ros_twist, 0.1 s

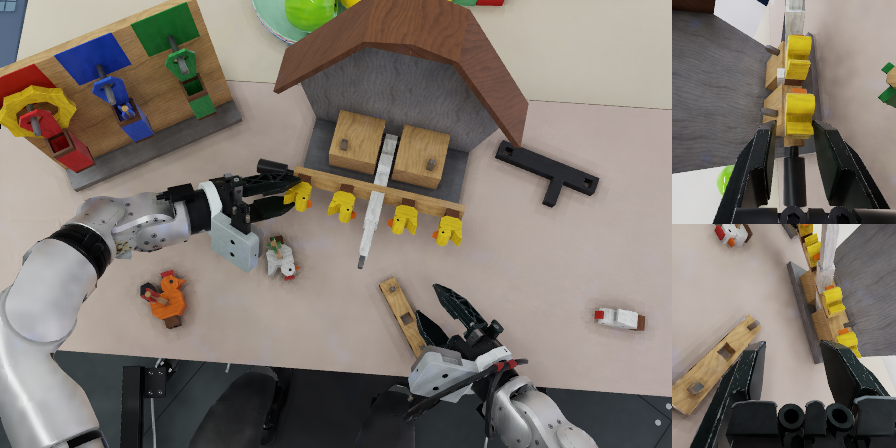R 233 -153 79, 72 57 -39, 64 -33 70, 41. L 356 22 86, 37 -87 -32, -52 9 -85, 28. Camera 141 -49 820, 24 2 -97, 7 -100 0

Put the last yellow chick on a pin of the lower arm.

right_twist: {linear: {x: -0.085, y: -0.012, z: -0.044}, angular: {x: 0.48, y: 0.36, z: -0.39}}
right_gripper: {position: 0.042}
left_twist: {linear: {x: -0.030, y: 0.082, z: 0.034}, angular: {x: -0.03, y: -0.05, z: 0.03}}
left_gripper: {position: 0.028}
